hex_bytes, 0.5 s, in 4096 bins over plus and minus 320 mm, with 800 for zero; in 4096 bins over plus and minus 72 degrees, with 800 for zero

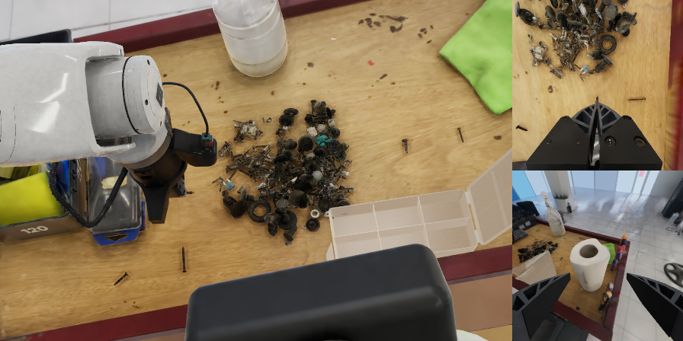R 354 637 317, -41 58 71, 86 -2 51, 89. L -238 816 341, 1 100 1, 2 1 -100, 2. Camera 869, -15 90 40, 99 16 0

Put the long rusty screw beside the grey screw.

80080080080080080001EBC568180882D84DD56FFF
